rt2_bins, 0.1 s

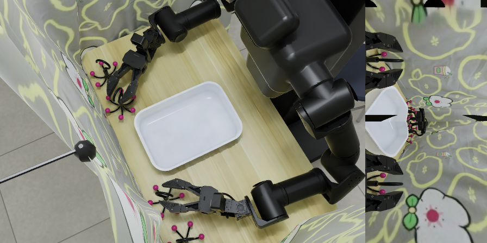R 480 -185 121, 80 58 -17, 59 -81 0, 47. L 476 202 125, 79 -58 -17, -59 -81 0, 47. Camera 514 413 1316, -16 -32 -93, -90 45 0

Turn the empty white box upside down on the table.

0 119 121 132 128 128 128 142 119 135 131 128 128 128 142
